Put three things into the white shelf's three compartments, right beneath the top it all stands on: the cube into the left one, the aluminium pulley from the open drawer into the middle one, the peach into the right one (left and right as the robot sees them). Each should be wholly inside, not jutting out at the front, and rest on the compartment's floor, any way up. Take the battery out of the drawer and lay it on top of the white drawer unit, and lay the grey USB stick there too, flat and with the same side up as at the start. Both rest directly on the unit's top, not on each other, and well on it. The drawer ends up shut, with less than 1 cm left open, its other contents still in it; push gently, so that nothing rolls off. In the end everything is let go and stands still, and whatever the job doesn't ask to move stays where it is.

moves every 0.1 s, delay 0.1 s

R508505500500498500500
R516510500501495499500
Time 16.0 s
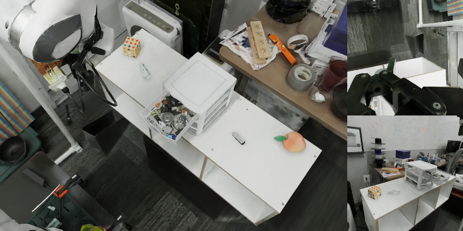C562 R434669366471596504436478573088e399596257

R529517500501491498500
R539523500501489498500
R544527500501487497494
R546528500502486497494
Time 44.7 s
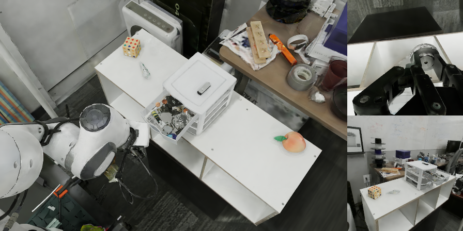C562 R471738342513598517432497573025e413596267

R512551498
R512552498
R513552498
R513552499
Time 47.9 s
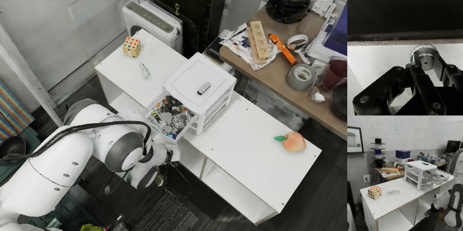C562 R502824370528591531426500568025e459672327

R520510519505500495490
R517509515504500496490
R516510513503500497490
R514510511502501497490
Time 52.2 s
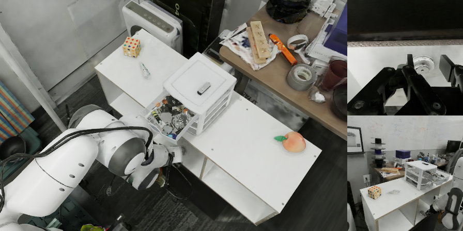C562 R503828370530590532427501568044e459677327

R461487461490499509500
R461486461490499510500
R462482463491499509500
R464477464491499509500
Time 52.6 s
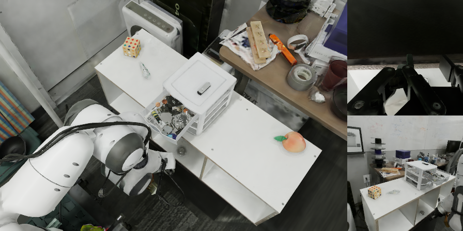C562 R493826358524594525427501568044e459670327

R463465465492500508500
R462454466492500507500
R462440466493501507500
R461430465492502506500
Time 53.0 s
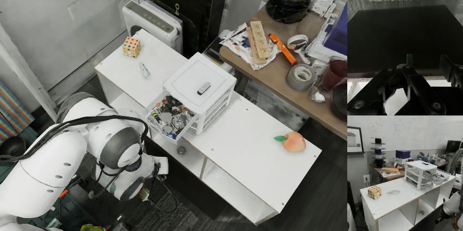C562 R484820348519596519427501569044e457659326

R463422467492501506495
R472438477494501505495
R474435479494500505500
R478430483495493504500
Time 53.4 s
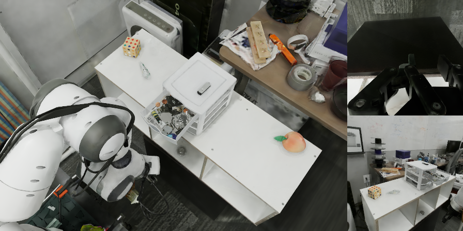C562 R475801340516598513428502569038e450638321

R481421484495486503500
R484412489495479503500
R488431493496483502500
R491428494497481502500
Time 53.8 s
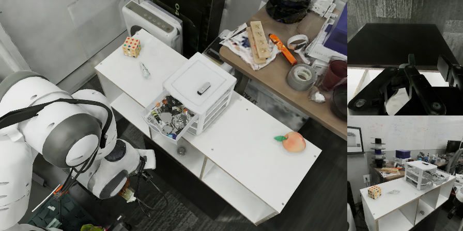C562 R471782337512599511420504560038e441619310

R491425495497479502500
R492418495496476501500
R496410494497475500495
R500429493498481499495
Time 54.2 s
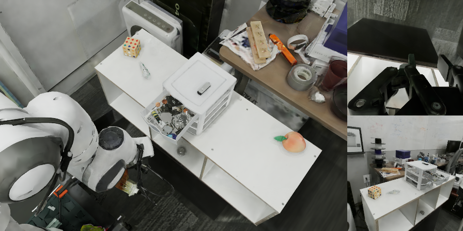C562 R469766338508599510411503546038e432605294

R499428491498481499500
R497427491497479499500
R497420493497476500500
R499412497497474499500
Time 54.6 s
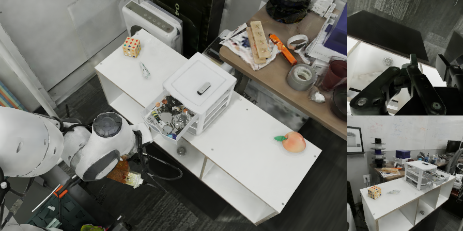C562 R468747337506599508404503529033e415596275

R500407502498473499500
R501430503499480499500
R508440512499480499500
R513449519498478500500
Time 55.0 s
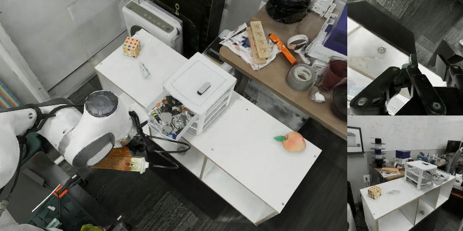C562 R467725338504600508400504508033e400595259

R521458529496478500500
R527465536496479500500
R532476540495480500496
R535485541495481500500
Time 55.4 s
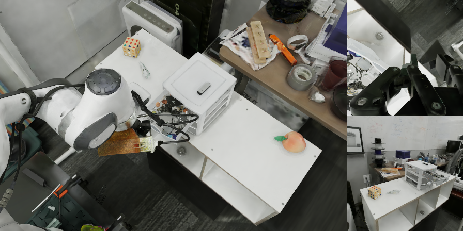C562 R470713345503600508401504489033e400596257

R537491542494482500495
R538493543494482500500
R539493544494483500500
R539492545494483500500
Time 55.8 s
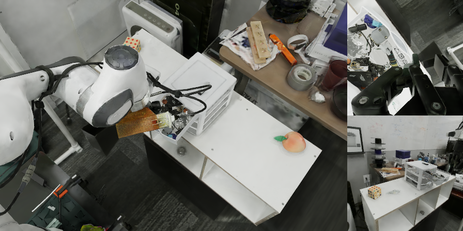C562 R478710358501600507404503472028e410595269

R537500541494481500500
R533507535494480499500
R527509525495483499500
R520513514495486499500
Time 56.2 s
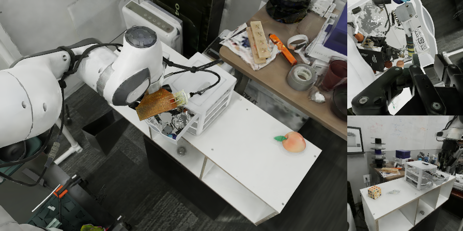C562 R485712369499600504410501457028e418597279

R515512506496488499500
R512510501497490498500
R511508500498491498500
R511506500498492497500
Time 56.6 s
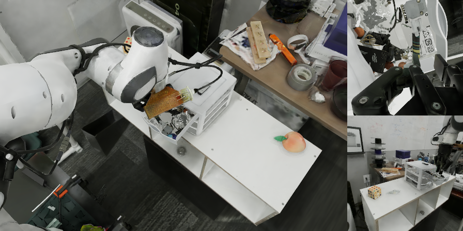C562 R485717370498600502413499451028e421598283

R511505500499493497500
R511505500499493497500
R510505499499493497500
R509506498499494497500
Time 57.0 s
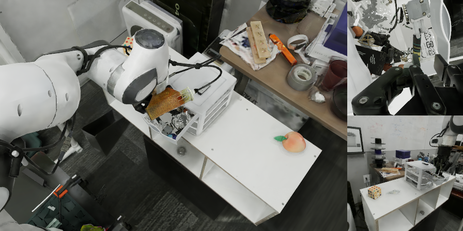C562 R485719370497600501415498448028e422599284

R509504498499495497500
R510501499499495497500
R510499500500496497500
R510497500500496497500
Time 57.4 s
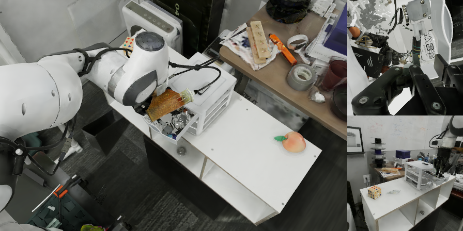C562 R485721369497600500416498446028e423599285

R510497500500496497500
R510497499500496497500
R509497499500497498500
R507497499
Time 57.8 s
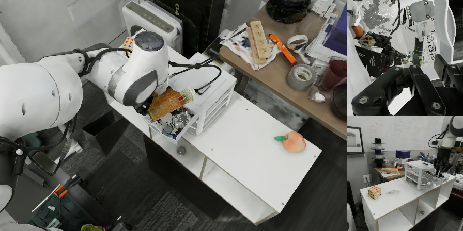C562 R487721369499600500417499444028e423599285

R504498500
R503498501
R502498501
R502498501
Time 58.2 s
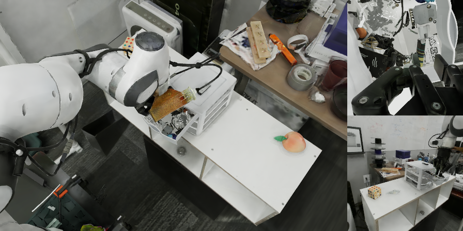C562 R488721369500600500418500443028e423599285

hold
hold
hold
R498501500
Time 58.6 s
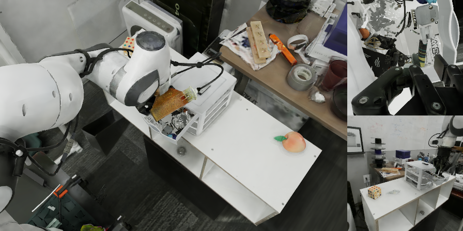C562 R488720369500600501418500443028e423599285

R498501500
R498501500
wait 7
R500502500500500500495
R500505500499500500495
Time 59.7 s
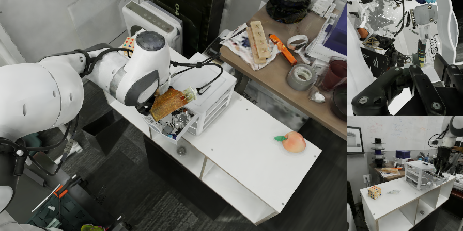C562 R488721369500600500418500443028e423599285

R500507500
R500509500
R501509500
R502509501
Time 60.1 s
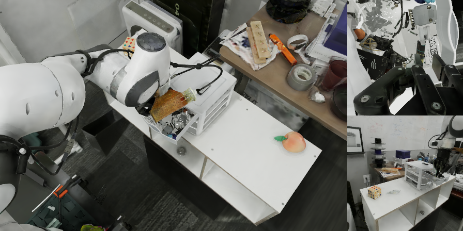C562 R487723369499600499418498443023e424600286

R503510501
R503510502
R504510503
R503510503
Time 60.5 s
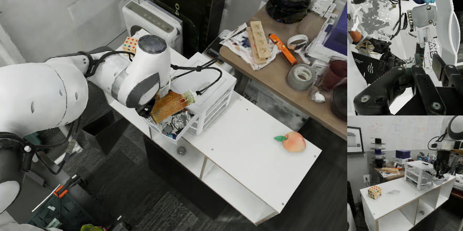C562 R487725369498600498418497443023e425600287

R503511502
R503510502
R503510502
R503511501
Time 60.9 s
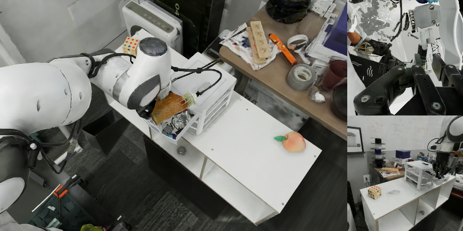C562 R487728369498600498418497443023e426601289

R502510501
R502509501
R502507500
R502505500
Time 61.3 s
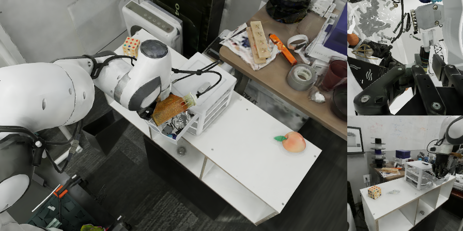C562 R487730369498600498418497443023e427602290

R502505500
R501505500
R501505500
R501505500
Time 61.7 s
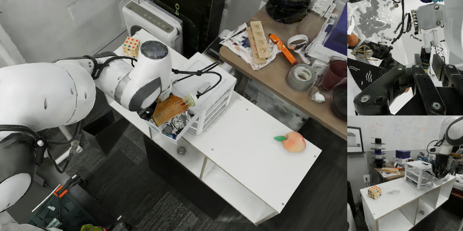C562 R488731369498600498418497443023e427602290

R501506500
R501506500
R501507500
R501508500
R501509500
R501509499
R501510499
R501510499502500498476
R501510499501500498476
R500500500500500500479
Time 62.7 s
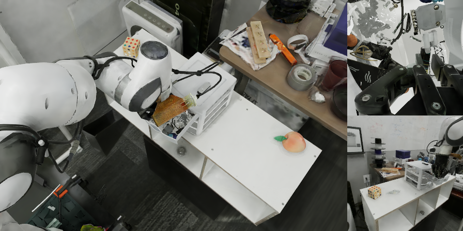C562 R488731370498600499418498443015e427602290

R500500500500500500485
R500500500500500500485
R500500500500500500486
hold
R499498502
R498495503
R498489503500504500490
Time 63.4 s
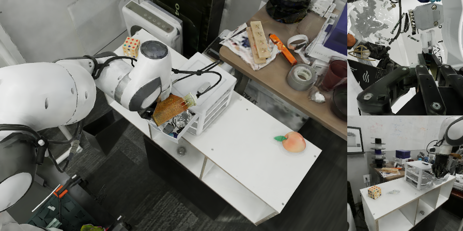C562 R488730370498600498418498443014e427602290

R498484503500507500490
R502476499500513500490
R505469496500518500490
R511461490501523499490
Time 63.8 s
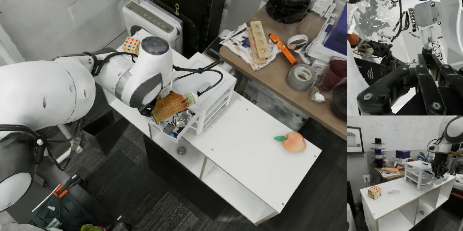C562 R489727371498600498413497450014e427601289

R517457486501526499490
R519458488501529499490
R520462492501530500490
R519468504501530500490
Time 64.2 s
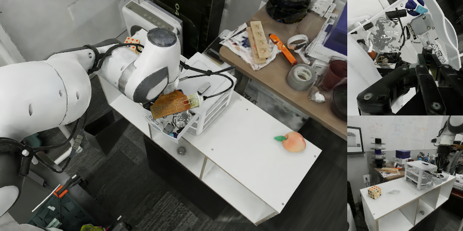C562 R495715368498600498404498474014e425600286

R518474514501530501490
R518480526501530501490
R519486536501529501490
R520492544501529501490
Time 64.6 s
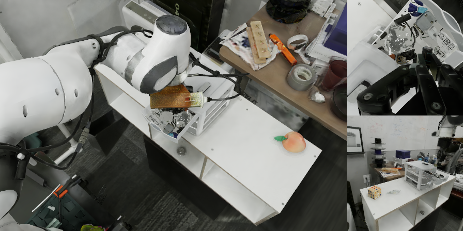C562 R501707371499600500400499502014e427601287

R519496549500529502490
R518498552500529502490
R518497554500529502490
R518499551501528502490
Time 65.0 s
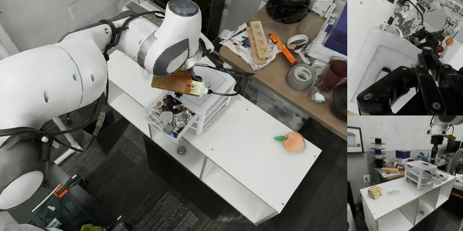C562 R507705383499600500404499529014e433606295

R517499547501527501490
R512501534500520501490
R508503525500516501490
R505505521500514501490
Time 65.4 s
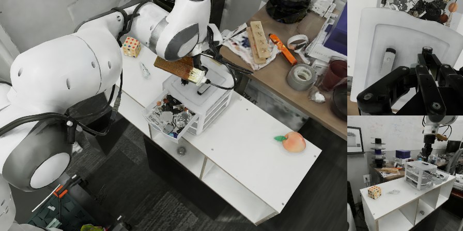C562 R512706393499600500412499548014e438611302

R504508518500510501490
R502511516500507501490
R500510513500505501490
R499510510500504500490
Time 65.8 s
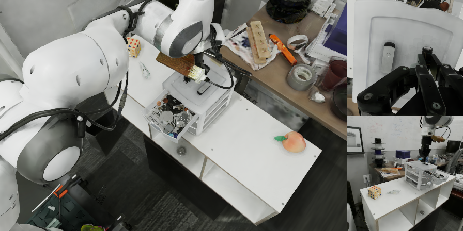C562 R514709396498600500415498553014e440614305

R498509508501503500490
R498508508
R499507508
R499508508502503499490
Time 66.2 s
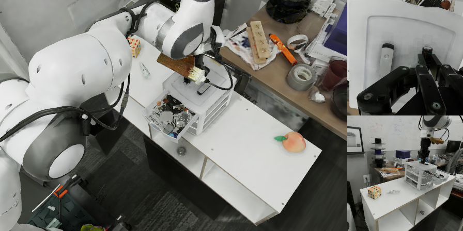C562 R513711396497600499416498554014e441616307

R499509508502503499490
R499509507502503499490
R498507507502502499490
R498504506502502499490
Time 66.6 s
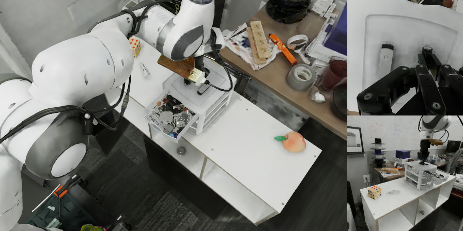C562 R514714397498600499416498554014e441616307

R498502506502502499490
R497501506502502499490
R497500506502502499490
R497501504
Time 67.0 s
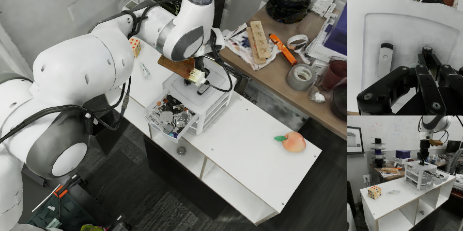C562 R514714398498600500416498554014e441617308

R497501502
R498501500
R499501498
R500500498
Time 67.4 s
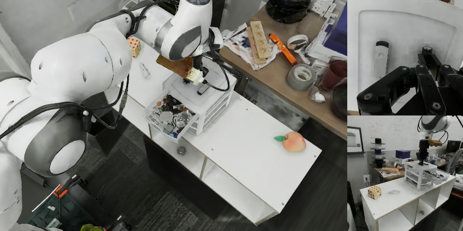C562 R513714399499600501417498555014e440616308

R500499498
R499499498
R499499499
R499499499
R499499499
R499499499
R499499499
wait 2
R499499499500500501518
R500499500500500501518
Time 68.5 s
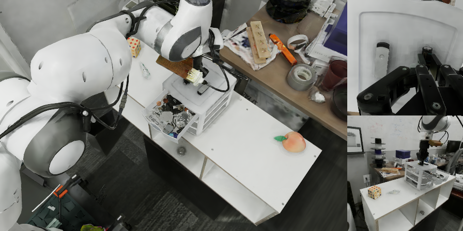C562 R513714398498600501417498555014e440616308

R500499500500500500518
R500499500500500500509
hold
hold
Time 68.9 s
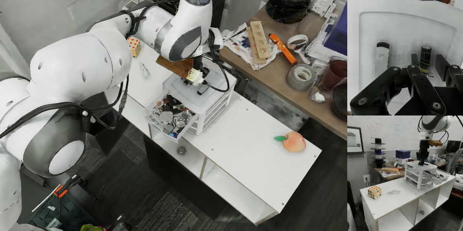C562 R513714398499600501417498555032e440616308

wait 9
R500492500
R500483500
R498473505
R497466511
R498470514
R499478514
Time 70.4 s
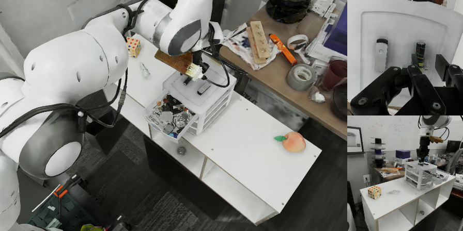C562 R512706400498600502417497555032e439615307

R501489511
R503496507
R504500506
R504501505
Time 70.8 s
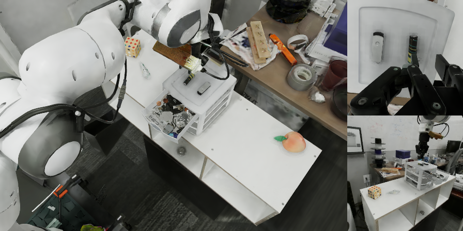C562 R511703401498600502417497555032e439615307

R504501505
R504501505
R504502505
R504502505
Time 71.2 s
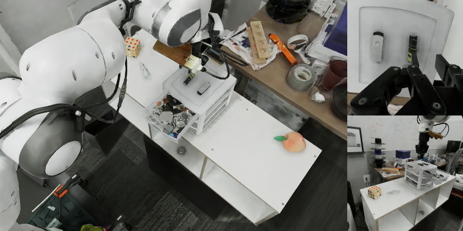C562 R511703402498600502417497555032e439615308

R503502503
R502501501
R502500499
R502499498
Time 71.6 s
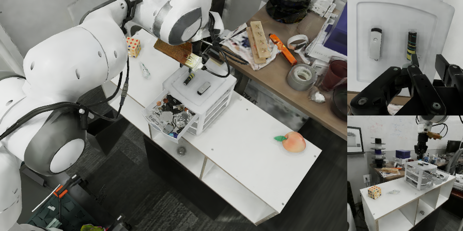C562 R512704403498600501417498555032e440616309

R501499498
R500499498
hold
hold
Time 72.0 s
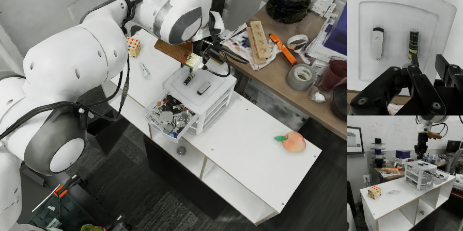C562 R512703403498600501417498555032e440617309

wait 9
R499500499500499501500
R499500499500497501500
R500500500500495500500
R500500500501494500500
R500501501501489500500
R500501502502485500500
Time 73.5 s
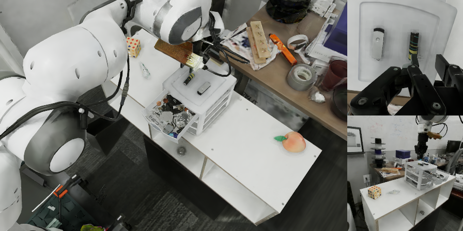C562 R512703402498600500415498553032e440617309

R500502503502480500500
R500503503503476501500
R501504504503473501500
R502504504504471501500
